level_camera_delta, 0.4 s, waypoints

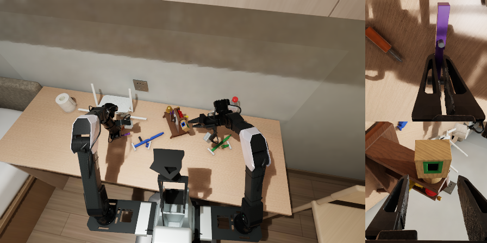R 62 809 525, -87 47 14, -48 -86 -13, 49. L -338 944 530, 13 99 8, 26 4 -97, 7. Camera 989, 1 83 56, 100 -2 0

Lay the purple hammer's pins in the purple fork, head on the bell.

R501499499500499501501 L580480580546527474493
